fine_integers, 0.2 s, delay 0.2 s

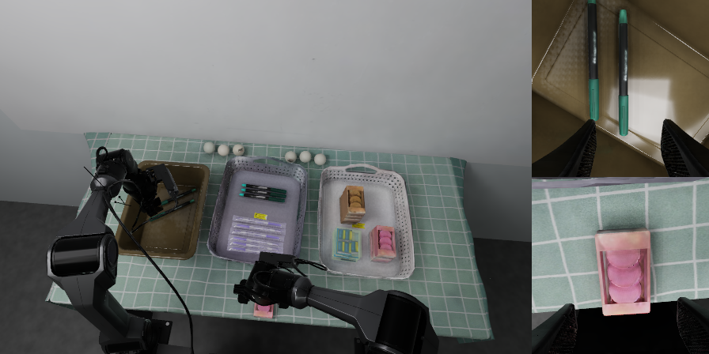R 118 1 86, 0 0 -100, -3 -100 0, 71. L 349 330 108, 8 -14 -99, -84 -54 1, 46. Camera -30 0 980, 49 2 -87, 8 -100 2
11795,77,8556,31367,-546,7,7090,34943,32993,10820,26755,-14601,2154,4583

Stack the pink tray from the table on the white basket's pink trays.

12260,-89,5905,31392,-520,-35,7228,34979,33011,10791,26742,-14587,2167,4466
